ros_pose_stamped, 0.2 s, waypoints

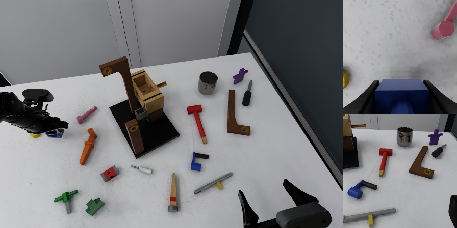R 176 -284 159, 94 5 -33, 6 -100 4, 104. L 502 273 53, 29 -9 -95, -24 -97 2, 44. Camera 81 -54 646, 57 -9 -81, -16 -99 0
right_pose: {position: {x: 0.1762, y: -0.2845, z: 0.1593}, orientation: {x: -0.814, y: -0.038, z: -0.579, w: 0.002}}
right_gripper: {position: 0.1041}
left_pose: {position: {x: 0.5016, y: 0.2729, z: 0.0527}, orientation: {x: 0.981, y: -0.119, z: 0.152, w: 0.027}}
left_gripper: {position: 0.0439}

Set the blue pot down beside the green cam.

left_pose: {position: {x: 0.4828, y: 0.2690, z: 0.0756}, orientation: {x: 0.989, y: -0.024, z: 0.142, w: 0.014}}
left_gripper: {position: 0.0000}
